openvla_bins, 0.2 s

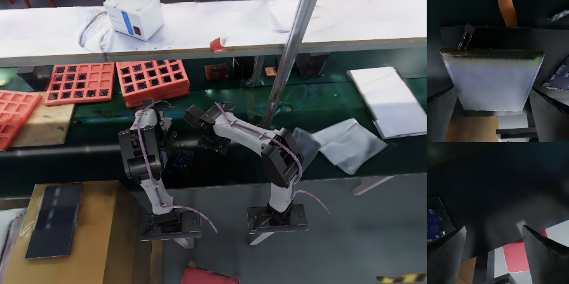R 6 26 939, 16 18 97, 91 35 -21, 66. L -235 52 1010, 1 49 87, 98 16 -10, 82. Camera 943, -1 -49 -87

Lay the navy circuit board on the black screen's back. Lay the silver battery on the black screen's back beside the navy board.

128 128 127 128 127 128 194 128 128 128 128 128 128 207
